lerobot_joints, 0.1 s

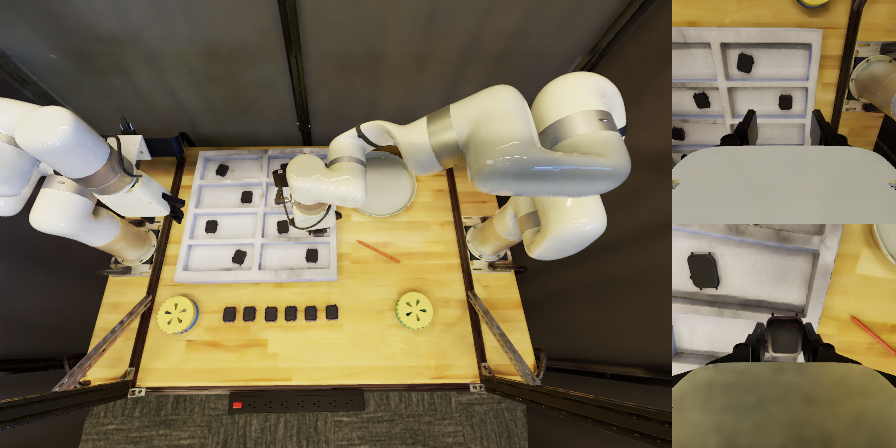R joints -2 14 -66 0 52 82, 14 -24 122, 0 -1 -100, 13 -99 1, 38. L joints -3 -54 -32 1 85 -94, -15 309 276, -1 0 -100, 0 100 0, 54. Camera -284 -73 886, 37 0 -93, -1 -100 0
{"right_j1.pos": -1.6, "right_j2.pos": 14.1, "right_j3.pos": -66.1, "right_j4.pos": 0.0, "right_j5.pos": 51.8, "right_j6.pos": 81.6, "right_grip.pos": 43, "left_j1.pos": -3.3, "left_j2.pos": -53.7, "left_j3.pos": -31.8, "left_j4.pos": 0.7, "left_j5.pos": 84.8, "left_j6.pos": -94.4, "left_grip.pos": 61}

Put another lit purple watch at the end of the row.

{"right_j1.pos": -1.0, "right_j2.pos": 12.7, "right_j3.pos": -65.8, "right_j4.pos": 0.1, "right_j5.pos": 52.5, "right_j6.pos": 82.0, "right_grip.pos": 31, "left_j1.pos": -3.3, "left_j2.pos": -53.7, "left_j3.pos": -31.8, "left_j4.pos": 0.7, "left_j5.pos": 84.8, "left_j6.pos": -94.4, "left_grip.pos": 61}
